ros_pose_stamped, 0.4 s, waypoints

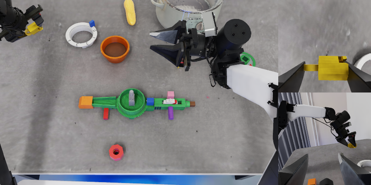R 390 -35 250, 3 100 6, 98 -2 -17, 45. L 558 377 91, 48 -4 -88, 49 -82 30, 58. Camera 4 -1 706, 46 0 -89, 3 -100 2
right_pose: {position: {x: 0.3905, y: -0.0348, z: 0.2496}, orientation: {x: -0.531, y: -0.432, z: -0.478, w: 0.550}}
right_gripper: {position: 0.0446}
left_pose: {position: {x: 0.5579, y: 0.3771, z: 0.0906}, orientation: {x: 0.925, y: 0.288, z: 0.229, w: 0.093}}
left_gripper: {position: 0.0577}

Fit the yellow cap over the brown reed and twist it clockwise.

right_pose: {position: {x: 0.3906, y: -0.0349, z: 0.2496}, orientation: {x: -0.531, y: -0.432, z: -0.478, w: 0.550}}
right_gripper: {position: 0.0450}
left_pose: {position: {x: 0.5080, y: 0.2653, z: 0.1415}, orientation: {x: 0.884, y: 0.257, z: 0.189, w: 0.341}}
left_gripper: {position: 0.0174}
